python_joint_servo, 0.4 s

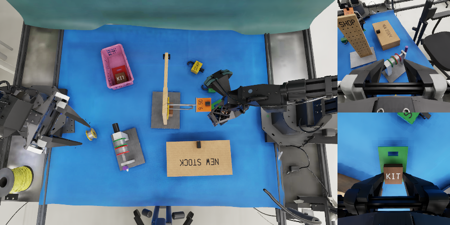R joints -3 -6 49 4 46 52, 6 -221 47, -3 -2 -100, 53 -85 0, 37. L joints -19 -57 62 -4 16 4, -93 213 248, -31 -84 -44, -94 35 1, 43. Camera -132 -15 771, 19 0 -98, 2 -100 1
right.servo_j([-0.048, -0.113, 0.855, 0.068, 0.810, 0.916])
right.gripper.move(0.037)
left.servo_j([-0.327, -0.990, 1.088, -0.069, 0.272, 0.063])
left.gripper.move(0.043)

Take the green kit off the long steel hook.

right.servo_j([-0.048, -0.074, 0.872, 0.075, 0.754, 0.910])
right.gripper.move(0.026)
left.servo_j([-0.328, -0.990, 1.088, -0.068, 0.272, 0.062])
